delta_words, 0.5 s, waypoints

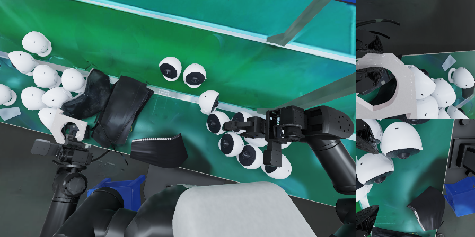R 204 734 70, -46 89 -3, -87 -45 21, 92. L -529 816 37, -66 70 27, 33 -5 94, 22. Camera 932, -1 99 17, 100 1 0

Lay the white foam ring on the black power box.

R right 60 down 44 near 35 tipnear 3 ccw 11 tipright 17 L down 2 close 11
